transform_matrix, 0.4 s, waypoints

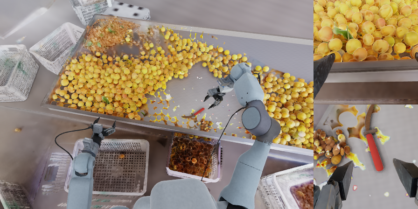R 594 -306 496, -11 43 -90, 96 28 1, 57. L 539 323 522, 92 -27 -29, -29 -96 -2, 101. Camera 54 55 1492, 50 -3 -87, -9 -100 -1
right matrix: -0.252 0.961 -0.111 0.594 0.862 0.275 0.425 -0.306 0.439 0.012 -0.898 0.496; gripper: 0.057
left matrix: 0.271 -0.291 0.918 0.539 -0.104 -0.957 -0.272 0.323 0.957 -0.022 -0.290 0.522; gripper: 0.101

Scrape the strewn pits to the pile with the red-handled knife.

right matrix: -0.181 0.979 -0.097 0.589 0.861 0.205 0.466 -0.312 0.476 0.001 -0.879 0.512; gripper: 0.058
